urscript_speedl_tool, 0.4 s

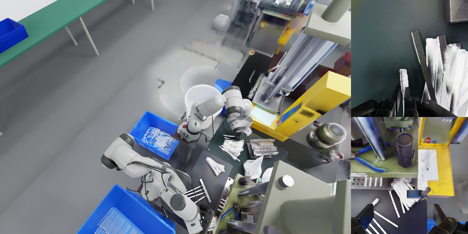R 154 1095 -49, 41 88 -25, -50 -1 -87, 88. L 609 1530 662, 1 100 0, -8 0 -100, 10. Camera 1555, 0 87 50, 100 0 0

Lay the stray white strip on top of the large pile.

speedl(in_tool([0.000, 0.000, 0.000, 0.00, 0.00, 0.00]), a=5) # right
rq_move(0) # right
speedl(in_tool([0.001, 0.000, -0.045, 0.00, 0.00, 0.00]), a=5) # left
rq_move(254) # left
